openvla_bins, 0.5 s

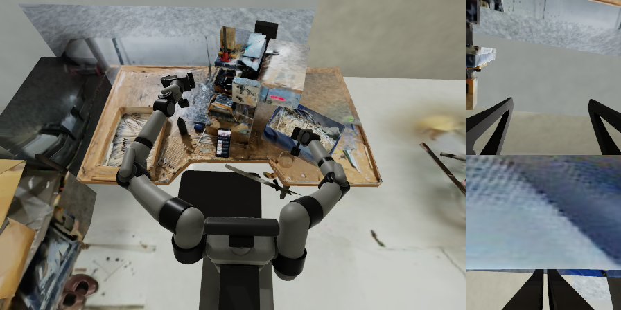R 378 -104 1316, 30 -8 95, -89 -39 25, 4. L -235 -353 1081, -3 -70 71, -99 13 8, 89. Camera 1192, -1 -52 -86

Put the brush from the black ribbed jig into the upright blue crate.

128 128 128 127 128 128 46 128 128 128 128 128 128 255
